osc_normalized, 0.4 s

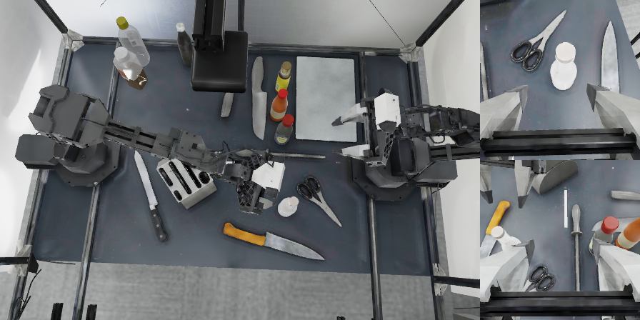R 1 -244 298, -1 81 -58, 100 1 0, 62. L -115 -105 195, -13 -67 -73, -98 19 0, 61. Camera -267 -27 1037, 26 1 -96, 5 -100 0

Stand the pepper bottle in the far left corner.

[0.000, 0.000, 0.000, 0.000, 0.000, 0.000, -1.00, -0.032, -0.048, -0.027, 0.000, 0.000, 0.000, -1.00]
